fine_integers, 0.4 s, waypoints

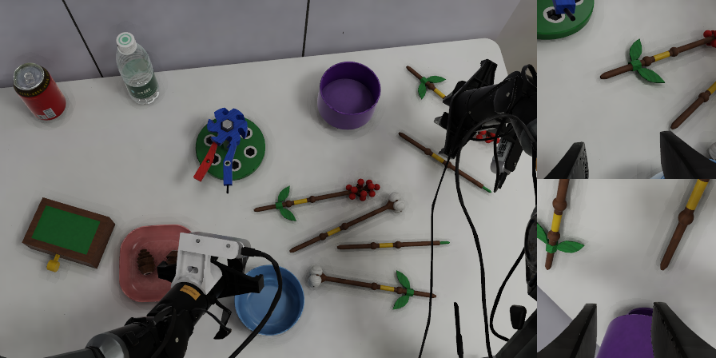R 436 -351 121, 39 14 -91, -81 53 -27, 31. L 245 34 103, 61 -43 -67, -30 -90 30, 43. Camera 17 -1 1018, 35 -4 -94, -12 -99 0
43553,-35089,12051,-13471,23588,-1033,3090,24533,3393,10341,25390,-2495,9881,4338

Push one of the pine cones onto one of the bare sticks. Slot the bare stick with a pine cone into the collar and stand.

37655,-39309,7537,-12203,26599,614,2965,23139,11467,6640,27487,-2439,11382,4248
